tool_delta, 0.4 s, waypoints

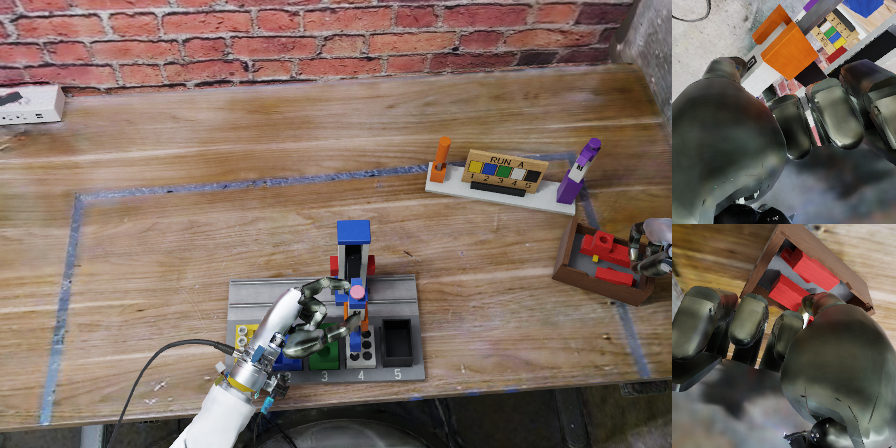R 512 1015 513, -25 97 5, -36 -4 -93, 0, tips 6 -157 237, 5 -161 238, 12 -136 156, 36 -137 149, 50 -146 133. L 29 928 387, 100 0 7, -7 0 100, 21, tips -39 156 227, -39 189 225, -16 150 130, 6 152 125, 21 164 111. Camera 1134, 0 87 50, 100 0 0

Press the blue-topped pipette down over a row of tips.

R498501499500500499500 L511500500500500500486t500500500i500500500l500500500
